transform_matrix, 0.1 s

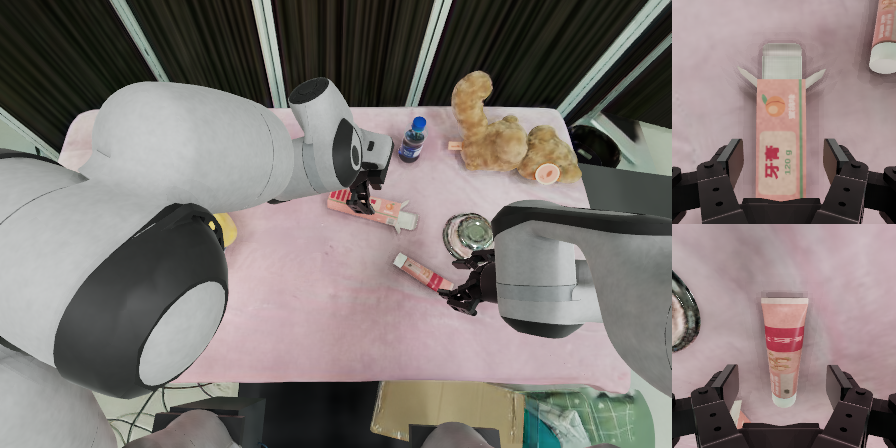R 343 -249 78, 25 43 -87, -87 49 0, 62. L 524 -81 80, -10 -40 -91, -97 24 0, 56. Camera 154 -4 825, 37 1 -93, 4 -100 1
right matrix: -0.428 -0.869 0.249 0.343 -0.756 0.495 0.429 -0.249 -0.496 -0.005 -0.868 0.078; gripper: 0.062
left matrix: -0.217 -0.971 -0.103 0.524 -0.884 0.240 -0.402 -0.081 0.415 0.004 -0.910 0.080; gripper: 0.056

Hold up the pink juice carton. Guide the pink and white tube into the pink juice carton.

right matrix: -0.426 -0.871 0.243 0.344 -0.758 0.491 0.429 -0.248 -0.493 -0.001 -0.870 0.076
left matrix: -0.221 -0.970 -0.105 0.525 -0.880 0.244 -0.408 -0.085 0.422 0.002 -0.907 0.075
